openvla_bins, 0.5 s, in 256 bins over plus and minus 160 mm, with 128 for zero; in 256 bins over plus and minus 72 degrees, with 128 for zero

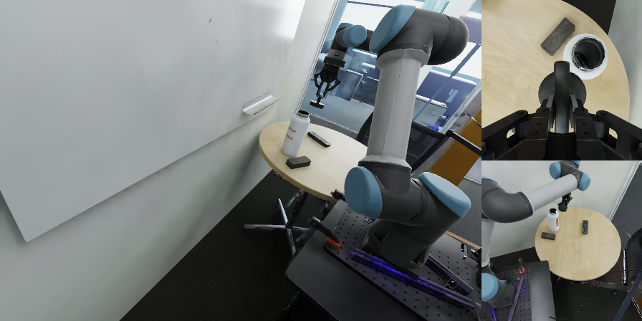R 390 -323 1154, -26 89 38, -92 -35 17, 16. Camera 625, 20 -80 -56

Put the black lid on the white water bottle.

112 130 122 121 125 129 1
